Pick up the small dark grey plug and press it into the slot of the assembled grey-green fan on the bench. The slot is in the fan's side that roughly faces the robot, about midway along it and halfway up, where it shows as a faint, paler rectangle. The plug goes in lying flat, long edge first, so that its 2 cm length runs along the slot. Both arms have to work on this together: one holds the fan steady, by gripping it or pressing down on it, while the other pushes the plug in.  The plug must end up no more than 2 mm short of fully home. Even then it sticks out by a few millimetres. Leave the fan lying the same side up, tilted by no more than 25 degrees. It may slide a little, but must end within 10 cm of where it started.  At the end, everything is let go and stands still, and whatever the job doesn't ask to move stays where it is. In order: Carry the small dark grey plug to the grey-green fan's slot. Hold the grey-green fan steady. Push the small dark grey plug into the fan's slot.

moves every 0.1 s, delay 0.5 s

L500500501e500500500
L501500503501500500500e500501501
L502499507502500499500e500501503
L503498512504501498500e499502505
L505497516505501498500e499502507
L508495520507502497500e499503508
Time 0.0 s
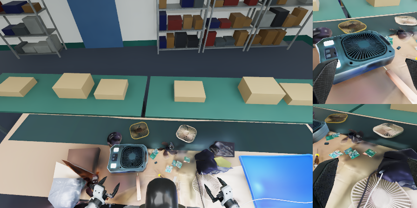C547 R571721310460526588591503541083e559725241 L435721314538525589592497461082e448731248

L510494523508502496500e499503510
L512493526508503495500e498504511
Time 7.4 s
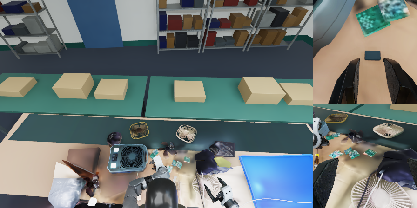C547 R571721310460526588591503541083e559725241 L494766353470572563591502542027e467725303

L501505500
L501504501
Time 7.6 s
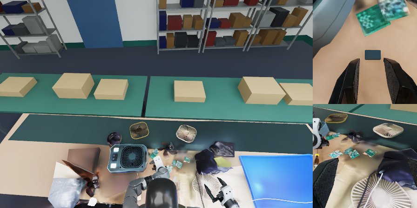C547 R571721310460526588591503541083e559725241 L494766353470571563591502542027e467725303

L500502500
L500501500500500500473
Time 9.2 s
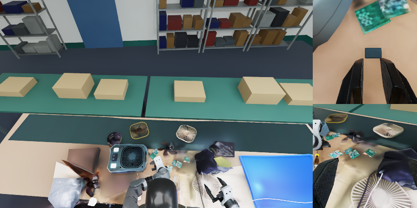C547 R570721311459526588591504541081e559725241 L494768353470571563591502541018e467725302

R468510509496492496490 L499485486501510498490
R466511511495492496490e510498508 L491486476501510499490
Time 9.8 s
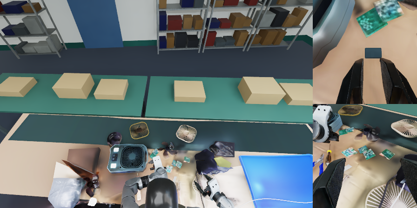C547 R555725316450534579585504552064e559726243 L494762351476572565595503532018e460723303

R468511508495493497490 L485490478502507498490
R466512510495492495490 L481492477502508498490
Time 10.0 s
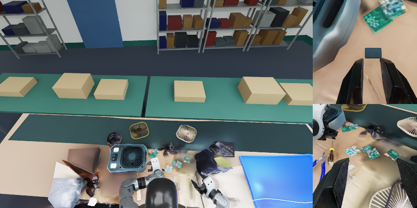C547 R550727318448538576583502556056e560726244 L490760347479573566596503527018e455723302

R470510508496493495494e509501526 L480494480502506499490
R470512507495493495490e506500528 L480495485502506497492
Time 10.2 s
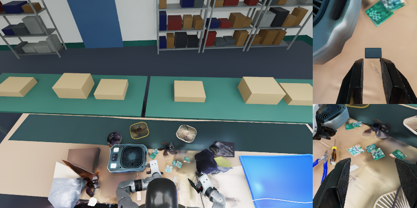C547 R545729320445541573581502559050e562726246 L488759342483573566598503522018e450723300

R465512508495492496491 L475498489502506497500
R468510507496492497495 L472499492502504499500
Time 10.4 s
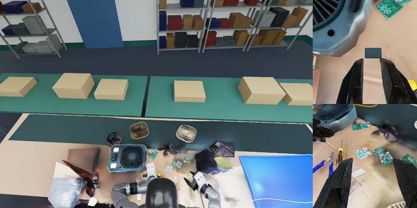C547 R539730322442542569577503563046e563727251 L485758338486573567598503518018e444721297

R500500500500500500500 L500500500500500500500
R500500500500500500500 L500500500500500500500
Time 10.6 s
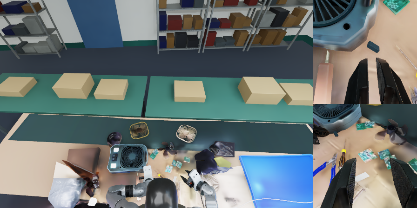C547 R534731324440546566575502567039e565727256 L479757334487573567599504514004e439719294

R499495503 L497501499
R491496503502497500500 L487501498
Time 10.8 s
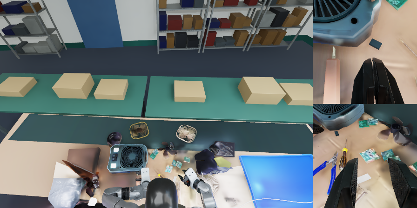C547 R527733327438549562571500570030e566727262 L473757331490573568599504511000e433715289

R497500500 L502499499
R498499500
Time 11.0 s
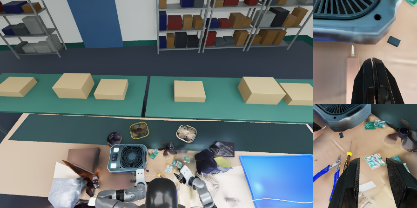C547 R525734327438551559569501572030e566728265 L471757330491573568600504509000e430713288

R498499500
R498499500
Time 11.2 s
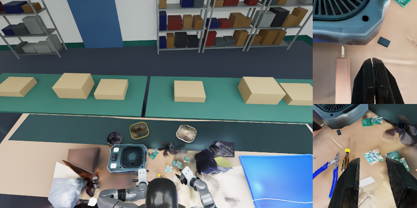C547 R526734327439551560571501571030e566728264 L472757330492573568600503509000e431714288

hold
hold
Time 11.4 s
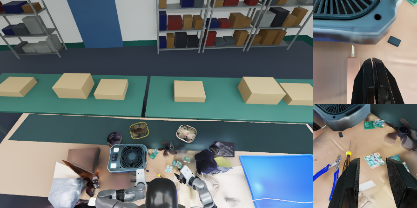C547 R525734327438551560570501572030e566728266 L470758330491573568600505509000e430712287

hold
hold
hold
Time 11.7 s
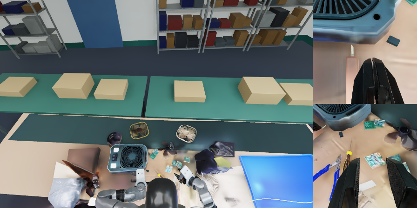C547 R525734327438551559569501572030e566728266 L471758330491573568600504509000e430712287

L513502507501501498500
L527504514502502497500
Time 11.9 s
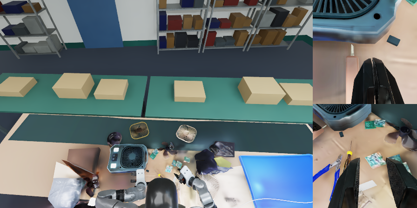C547 R525734327438551559569501572030e566728266 L471758330491573568600504509000e430712287

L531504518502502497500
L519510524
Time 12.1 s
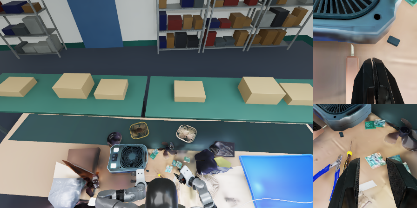C547 R525734327438551559569501572030e566728266 L471757330491573568600504509000e430712287

L511516530
L505514524
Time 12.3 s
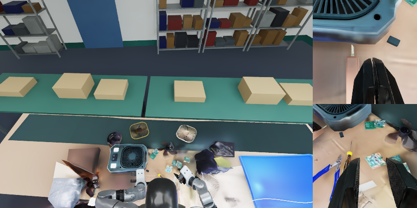C547 R525734327437551559569501572030e566728266 L472758330492573568600503509000e431714288

L500513518
L497513514
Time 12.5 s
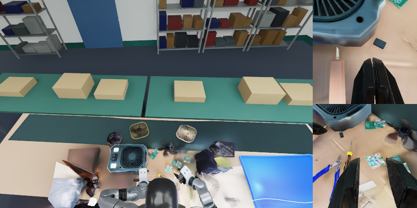C547 R525734327437551559569501572030e566728266 L478758332496572569600499507000e433716290

L499512511
L498510507
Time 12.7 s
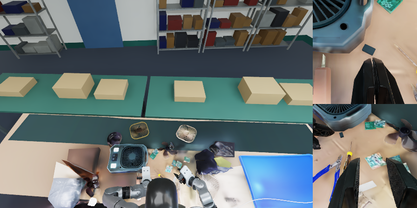C547 R525734327437551559569501572030e566728266 L481760336496571570600499506000e437718293

L498505502
L499503498
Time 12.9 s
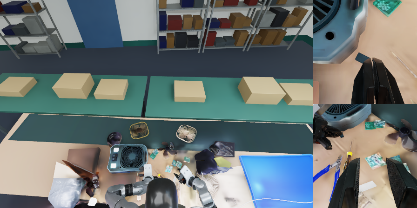C547 R525734327437550559569501572030e566728266 L482763340495572569600500507000e439719294

L500502492
L500502487
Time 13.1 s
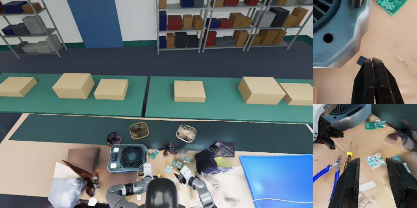C547 R525734327437550559569501572030e566728266 L481765342495572569600500507000e440720295

L502502482
L503502480
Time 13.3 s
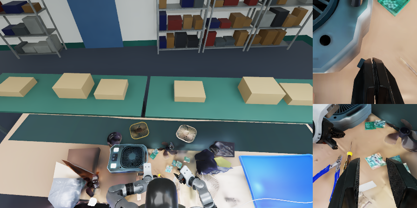C547 R525734327437550559569501572030e566728266 L481766343495572569600500507000e440720295

L503497485
L502492491
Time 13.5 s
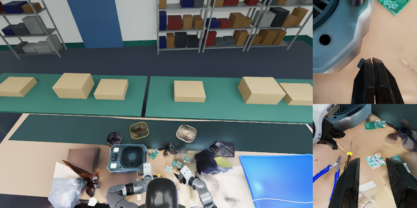C547 R525734327437550559569501572030e566728266 L481766342496571570600499507000e440720294

L501491493499501500528
L501493493500501500528
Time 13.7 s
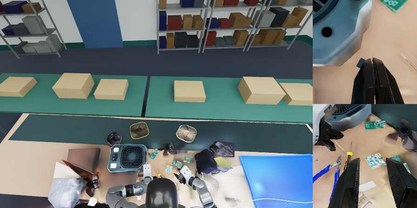C547 R525734327437550559569501572030e566728266 L481766340496571570600499507000e439721293

L501495493500500500520
L501497494
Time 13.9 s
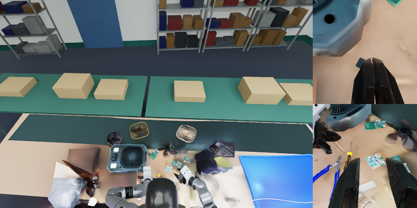C547 R525734327437550559569501572030e566728266 L481766337496571570600499507000e439721292

L501498495
L500500495
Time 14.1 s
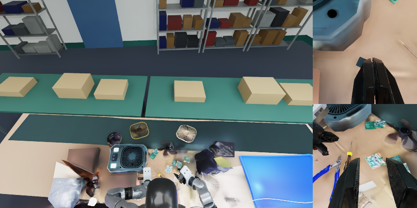C547 R525734327437550559569501572030e566728266 L481765336496572570600500507003e439721291

L500501494
L500501494
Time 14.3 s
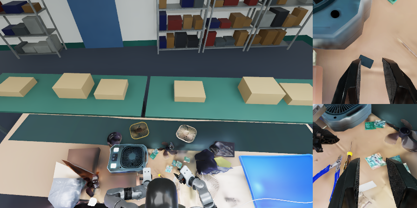C547 R525734327437550559569501572030e566728266 L481764335496572570600499507025e438721291

L501500496
hold
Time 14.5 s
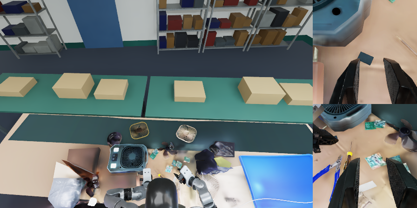C547 R525734327437550559569501572030e566728266 L481764334496572570600500507027e438721291

hold
hold
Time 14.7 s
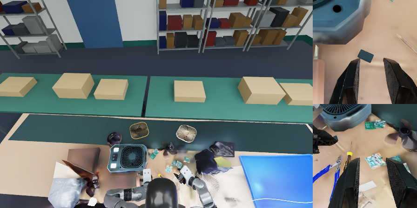C547 R525734327437550559569501572030e566728266 L481764332495572570600500507027e438721290

hold
L499501501500509500500
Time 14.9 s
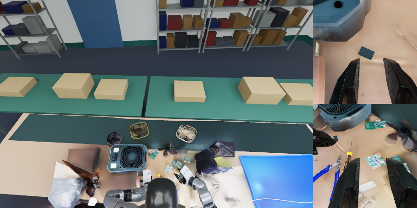C547 R525734327437550559569501572030e566728266 L481764332496572570600500507027e437721290

L498503502500517500500
L497504502500522500500
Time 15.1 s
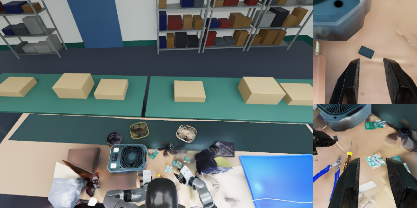C547 R525734327437550559569501572030e566728266 L481764331495572570600500507027e437721290

L501505500499521499500
L501504500499516499500
L501504501500516500500
L499504502500518500500
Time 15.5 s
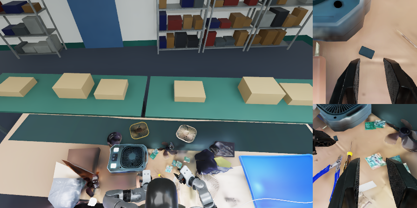C547 R525734327437550559569501572030e566728266 L480764332498571570600500502027e436719289

L498504502500515501500
L499503501500508501500
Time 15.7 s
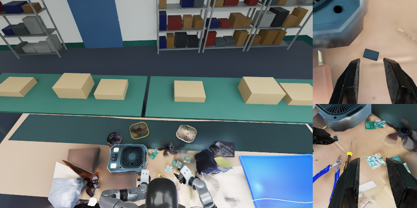C547 R525734327437550559569501572030e566728266 L479765332507571570599500490027e433716289

L500503501
L498502502
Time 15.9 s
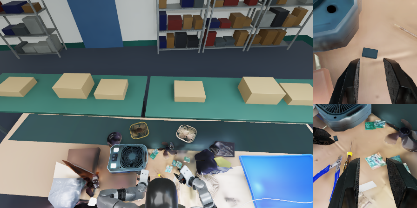C547 R525734327437550559569501572030e566728266 L480765332515571568598499480027e431713289

L498502502
L499501501
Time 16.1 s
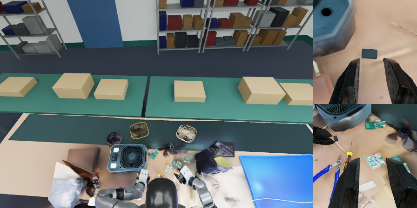C547 R525734327437550559569501572030e566728266 L479766332523571566595499468027e429710288

L499501501
hold
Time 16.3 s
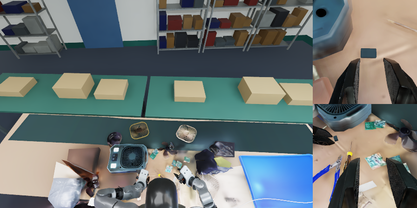C547 R525734327437550559569501572030e566728266 L480766332525571566594499465027e429710288

hold
L498501501
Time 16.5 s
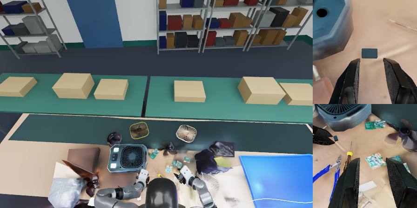C547 R525734327437550559569501572030e566728266 L480766332525571566594499465027e429710288

hold
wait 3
L499501501
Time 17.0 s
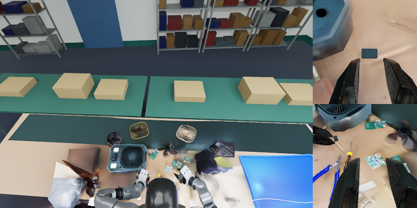C547 R525734327437550559569501572030e566728266 L480766332525571566594499465027e429710288

L499503502
L499504503
